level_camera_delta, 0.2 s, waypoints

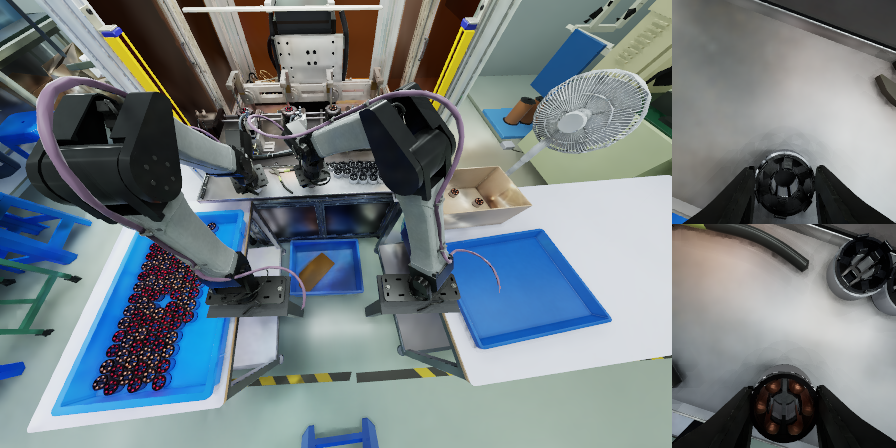R -86 521 458, -15 91 38, 92 -1 39, 34. L -292 528 448, -24 85 48, 90 0 44, 32. Camera 565, 1 88 47, 100 -1 0

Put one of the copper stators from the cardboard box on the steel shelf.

R495517504501499501494 L498498502501499502495
